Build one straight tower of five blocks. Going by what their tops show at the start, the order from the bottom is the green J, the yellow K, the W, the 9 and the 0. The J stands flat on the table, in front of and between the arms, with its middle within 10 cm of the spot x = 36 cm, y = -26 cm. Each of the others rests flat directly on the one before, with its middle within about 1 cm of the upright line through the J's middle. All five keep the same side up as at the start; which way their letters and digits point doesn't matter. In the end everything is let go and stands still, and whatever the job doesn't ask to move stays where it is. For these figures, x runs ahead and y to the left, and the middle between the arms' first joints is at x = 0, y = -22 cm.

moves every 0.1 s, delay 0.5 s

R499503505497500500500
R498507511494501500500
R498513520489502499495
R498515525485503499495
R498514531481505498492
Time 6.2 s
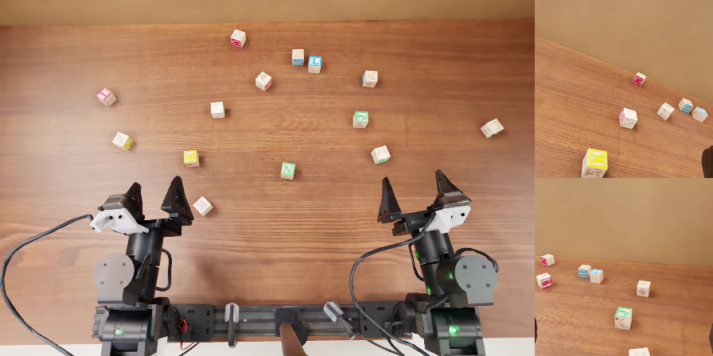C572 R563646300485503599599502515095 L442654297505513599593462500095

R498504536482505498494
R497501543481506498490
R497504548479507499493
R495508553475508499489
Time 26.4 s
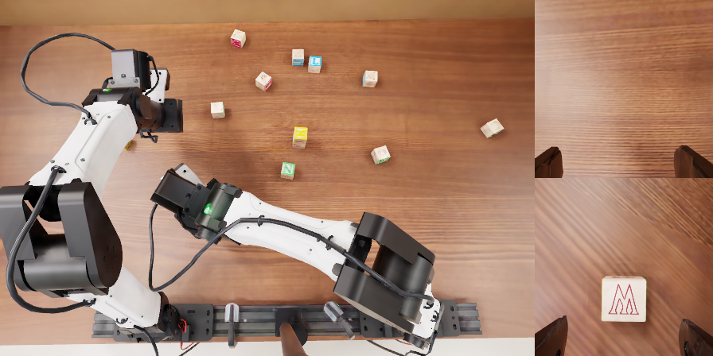C572 R461684295473592528571500570062 L435676342499593537600501500063

hold
R498507503
R496515506
R495523507
R496528507
R498522507
R499515507
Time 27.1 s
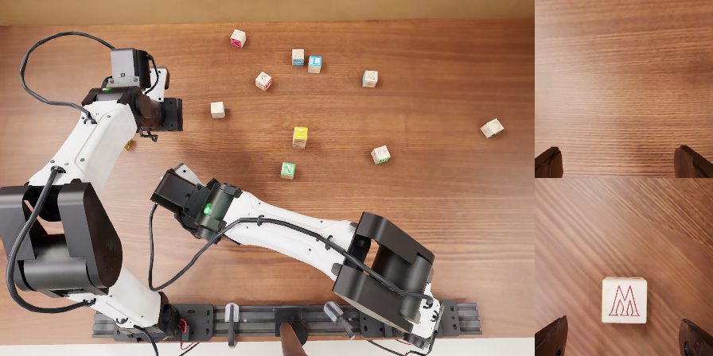C572 R461684295472592528571500570062 L435675342499593537600501500063

R500507505
R501502505
R502500504
R502500504
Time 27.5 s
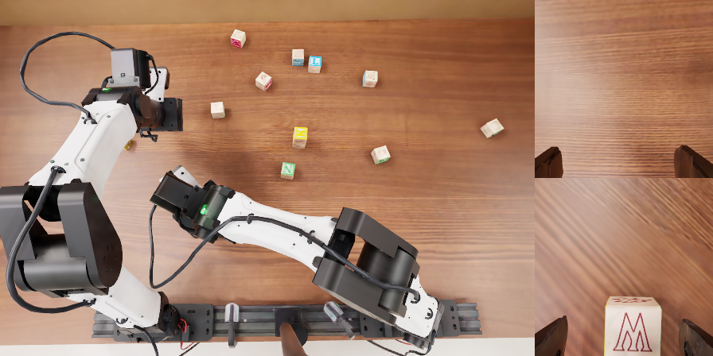C572 R458691296472592528571500571062 L435675342499593537600501500063

R502500504
R503500504
R502500503
R502500503
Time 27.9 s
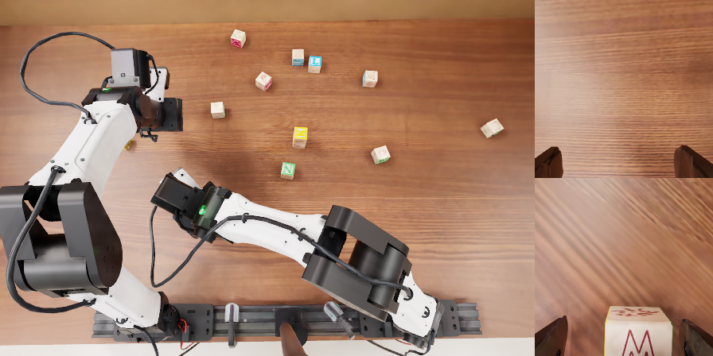C572 R457694297472592528570500571062 L435675342499593537600501500063

R502500502
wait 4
R500500500500501500460
R500500500500501500460
R500500500500501500474
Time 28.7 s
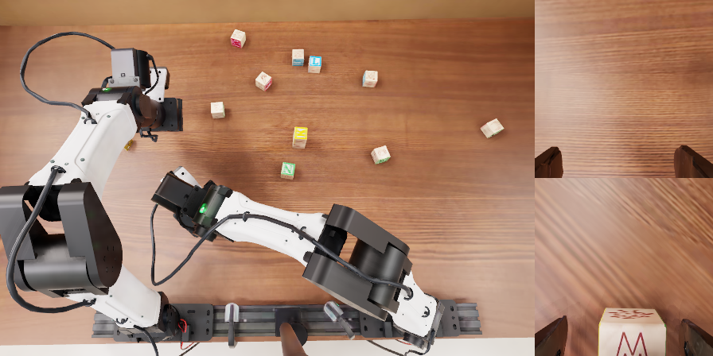C572 R458694297472592528571500571062 L435675342499593537600501500063

R500500500500500500485
R500500500500500500485
R500500500500500500485
hold
hold
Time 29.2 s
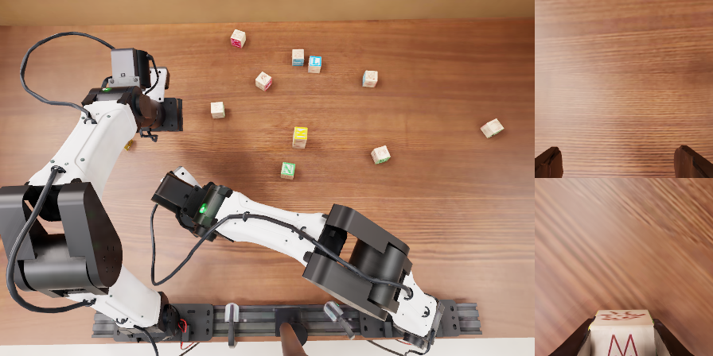C572 R458694297472592528571500571030 L435675342499593537600501500063

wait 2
R501485499501500502490
R501470498502500503490
R507455497502500504490
R511440497502500505490
R524437508503503507490
R537446520503507505490
R559463534501516502490 L508502503500499500500
R572478541500523499490 L516504506500498500500
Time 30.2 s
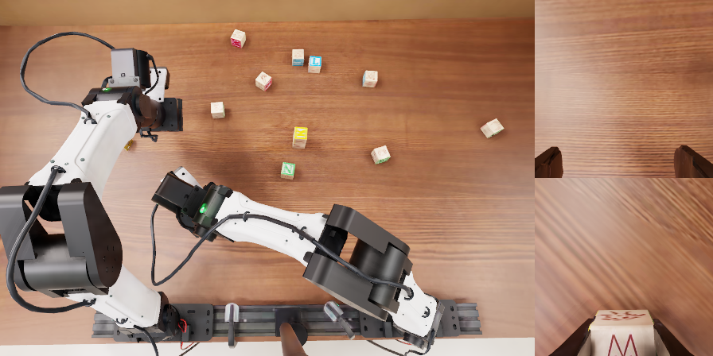C572 R459693297473592527571499571030 L435675342499593537600501500063

R578486543499528498490 L534508514500496500500
R578487544499532498490 L551510521500496500500
R576487543500534499490 L557511524501494500500
R574487542500535499490 L552511522501492500500
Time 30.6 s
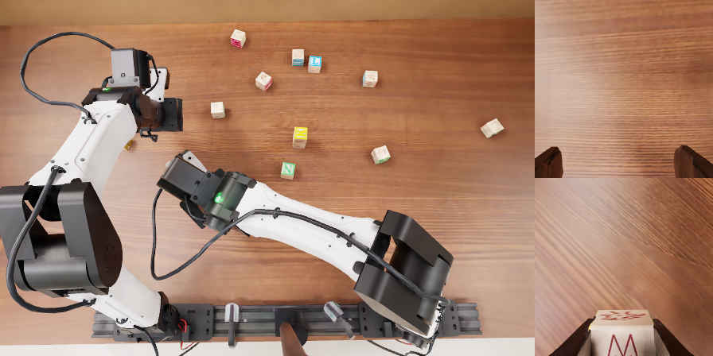C572 R465676301469590531574502567030 L435676342499593537600501500063

R565489534500535498490 L536508516501491501500
R555489530500534498490 L524505512501492501500
R536487525502528499490 L510502505500494501500
R524491520503522500490 L503500502500496502500
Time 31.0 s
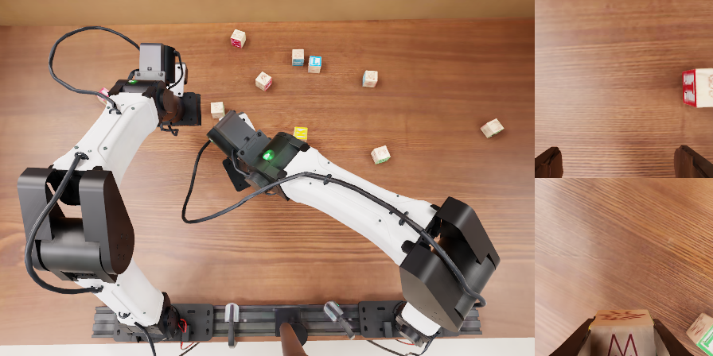C572 R489672318480591536590502542030 L447678347499593537600500501063

R515500510501514498490
R510502504500508498490
R507499503501505498490 L502502498
R506497503502504498490 L503502498
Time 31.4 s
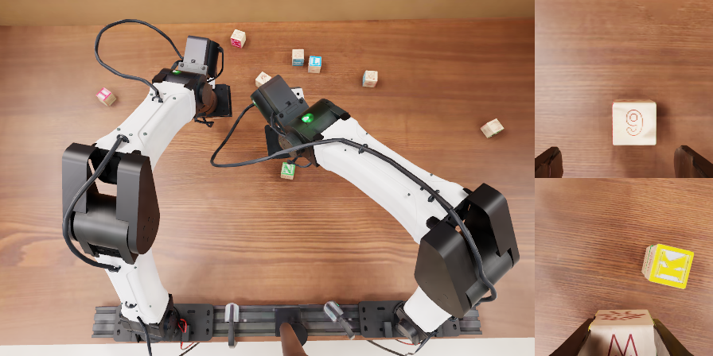C572 R511670329496593537600501509030 L460681353498593537600499507063

R505497502502503498490 L502502498
R505497502502503498490 L501502499
R504497502501502498490
R503498501
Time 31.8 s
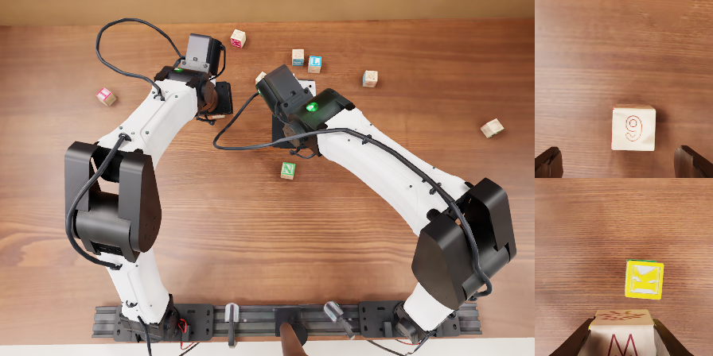C572 R514670332500593538600501497030 L460681353497593538600500510063

R501499501
hold
hold
hold
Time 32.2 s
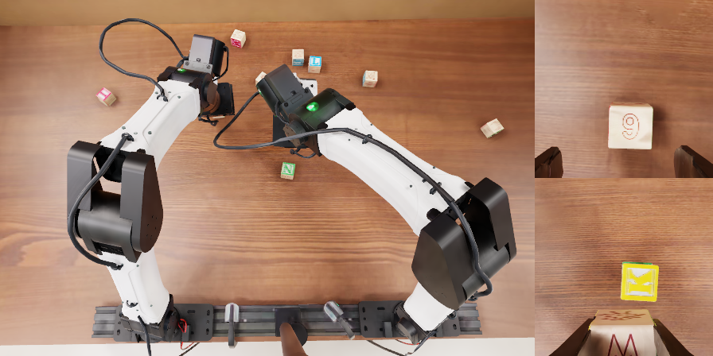C572 R515670332502592539600500495030 L461681353496593537600501509063

R502503504500501500490 L501509501
R504506509500503500490 L501517503500502499500
R506510514500504500490 L502525506
R506512516500505500490 L501531504
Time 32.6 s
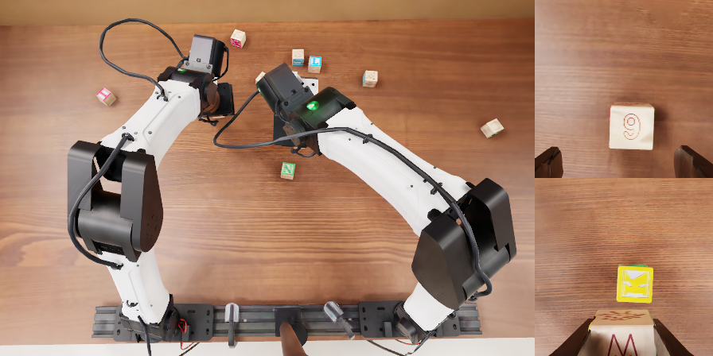C572 R515669332503592539600500494030 L461681353495593537600501509063

R504512514501504501490 L500529500497502500500
R502512512501503501490 L499525498497502500500
R501511508 L499515497
R500512504 L499509497
R500511502 L499507496
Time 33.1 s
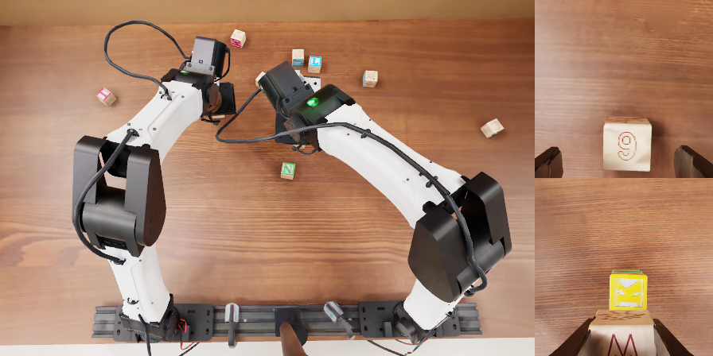C572 R517672334505592538600498491030 L461685356496592539600501509063

R501510500 L499506496
R502510498 L499506496
R503510497 L499506496
R503510496 L499506496
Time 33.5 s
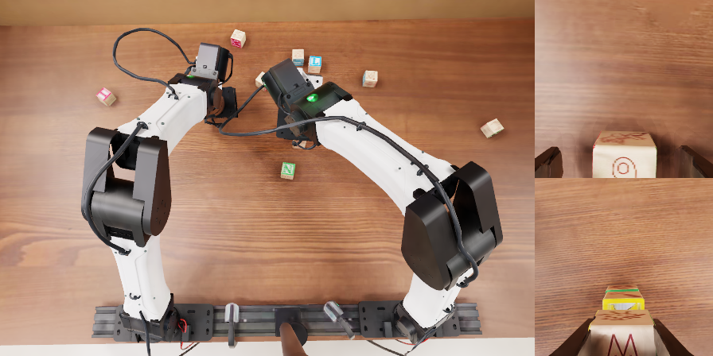C572 R518675338506592539599499488030 L461690357495592538600501509063

R503510496 L498504497
R503510496 L499502498
R503507497 L499501499
R502504498
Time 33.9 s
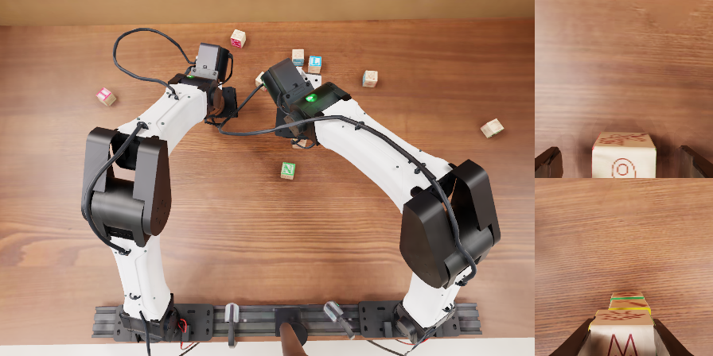C572 R517675339505591540599500488030 L462691357496592538600501509063

hold
hold
hold
hold
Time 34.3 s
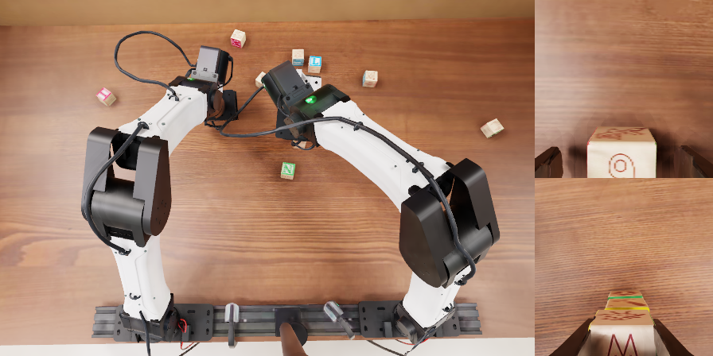C572 R518677339505592539599500488030 L462692356496593537600501507063

R499499500500500501535 L500499500500500500460
R499499500500500501535 L500499500500500500460
R499499500500500500522 L500499501500500500471
L500499500500500500485
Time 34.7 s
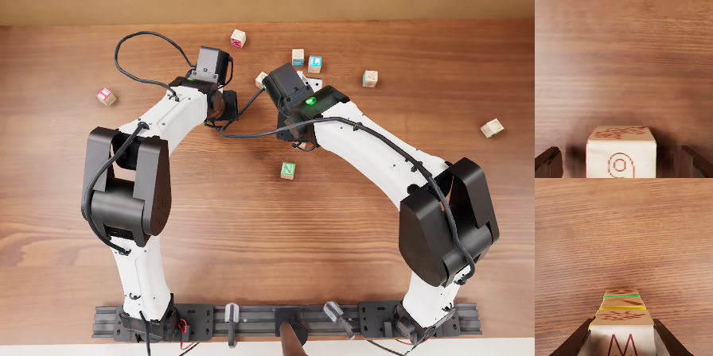C572 R518678338506592539599499487030 L462692356497593537600501507063

L500499500500500500485
L500499500500500500485
hold
L500499501
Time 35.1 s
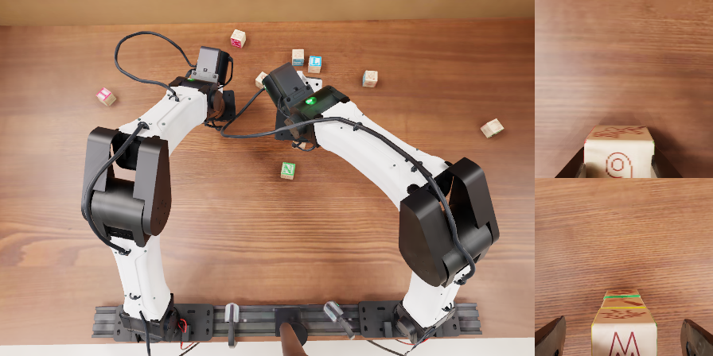C572 R518678338506592539599499487064 L462692356497593537600501507030

R499484499502500501500
R499469497504500502500
R498449494505500503500 L500485500503500500490
R497428493508500505500 L500470500505500499490
R499425495510499506500 L501455494505500499490
R502434494510498506500 L502441490506500499490
R522462490507493503500 L517437486507500499490
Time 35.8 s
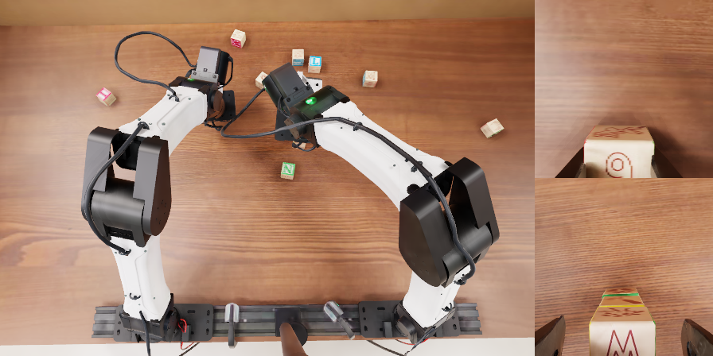C572 R519678337507593537599498487064 L462692356497593537600501507030

R540484489505489502500 L531442481506500499490
R560512484502484500500 L553451475505501499490
R570530483500480498500 L566453474505502498490
R568541480498475497500 L570453476506501498490
